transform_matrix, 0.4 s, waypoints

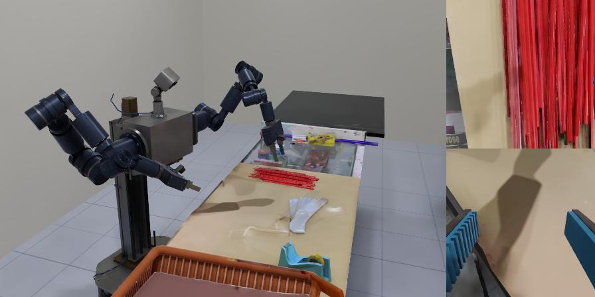R 435 -231 136, 35 76 -55, 91 -42 1, 54. L 524 338 93, 30 4 -95, 13 -99 0, 91. Base. Head 24 43. Camera 1295 -1353 799, -51 79 -34, 84 54 0
right matrix: 0.225 0.908 0.354 0.435 0.498 -0.420 0.759 -0.231 0.838 0.006 -0.546 0.136; gripper: 0.054
left matrix: 0.945 0.134 0.298 0.524 0.126 -0.991 0.045 0.338 0.302 -0.005 -0.953 0.093; gripper: 0.091
base: 0.000 0.000 0.000
head: 0.420 0.748

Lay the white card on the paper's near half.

right matrix: 0.225 0.907 0.355 0.436 0.499 -0.420 0.758 -0.232 0.837 0.006 -0.547 0.135
left matrix: 0.960 -0.092 0.263 0.497 -0.078 -0.995 -0.064 0.475 0.267 0.041 -0.963 0.101; gripper: 0.090
base: 0.000 0.000 -0.001
